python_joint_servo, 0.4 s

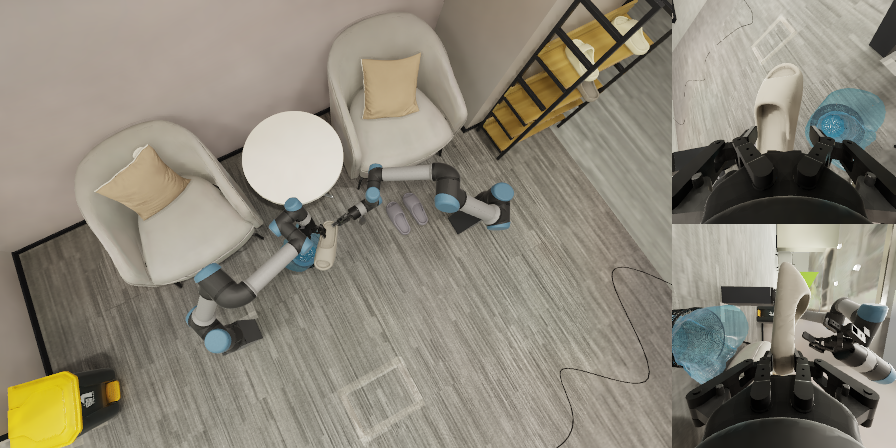R joints -125 -33 58 -23 -310 87, 279 51 -13, -9 100 -2, -2 2 100, 27. L joints -250 -55 69 -102 -122 -216, 245 175 67, -50 -15 -85, 45 80 -41, 81. Camera -149 265 1869, 22 -11 -97, -46 -89 0
right.servo_j([-2.187, -0.577, 1.011, -0.400, -5.416, 1.524])
right.gripper.move(0.027)
left.servo_j([-4.370, -0.964, 1.206, -1.785, -2.122, -3.768])
left.gripper.move(0.081)

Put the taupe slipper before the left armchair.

right.gripper.move(0.000)
left.servo_j([-4.466, -0.898, 1.041, -1.707, -2.090, -3.772])
